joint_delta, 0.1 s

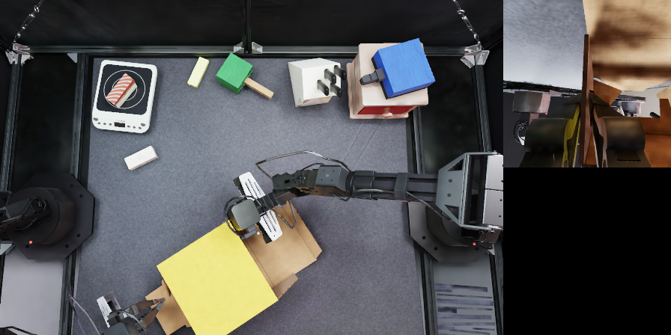R joints -10 18 25 96 29 -124, -14 52 68, -36 73 -59, -88 -47 -5, 3. L joints -64 8 38 58 65 -131, -185 193 73, 39 -66 -64, 86 51 -1, 0. Camera -3 -1 857, 14 0 -99, 0 -100 0

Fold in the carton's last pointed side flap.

R497505499498500504497 L485518421472539541501
